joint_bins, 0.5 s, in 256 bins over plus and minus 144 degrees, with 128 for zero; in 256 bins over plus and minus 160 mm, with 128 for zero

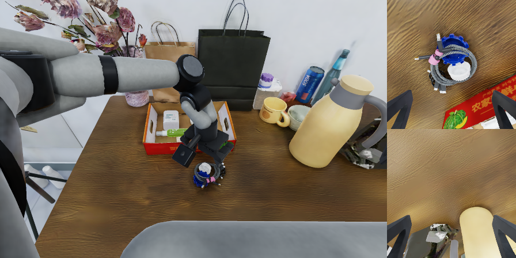R joints -45 138 -41 -140 -21 -55 -41, 250 -341 264, 0 0 -100, 50 87 0, 89. L joints -69 30 -75 -96 -55 -65 -47, 394 18 104, -4 -6 -100, 62 78 -8, 87. Torso joints 529. Base. Camera 62 58 554, 70 0 -71, 0 -100 1

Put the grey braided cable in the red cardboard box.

128 128 128 128 128 128 128 253 132 128 129 128 126 128 127 252 128 128 128 128
